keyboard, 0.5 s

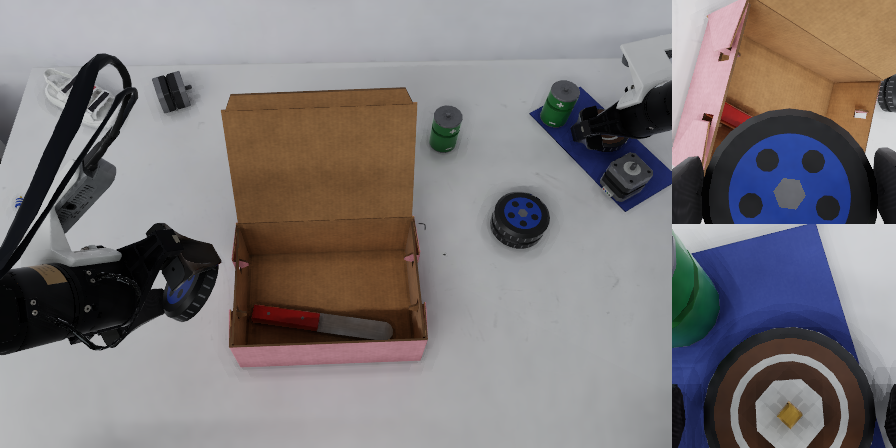R 369 681 540, -13 86 49, 97 0 25, 83. L -155 506 229, 48 74 47, 70 -65 29, 70. Camera 706, -2 87 49, 100 2 0

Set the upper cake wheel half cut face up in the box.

R> d1 r39 s14 L> d42 r14 s3 k13 q5 l14 x41
